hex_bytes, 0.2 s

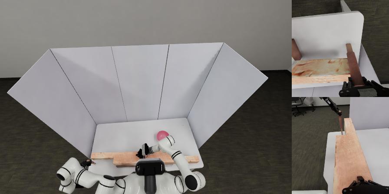R -78 1264 355, -72 70 -2, -3 0 100, 0. L -525 1237 296, -2 75 66, -100 -1 -2, 30. Camera 1421, 0 75 66, 100 -1 0

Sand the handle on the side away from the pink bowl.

800800800800800800FFF7FB7C2825800800800FFF
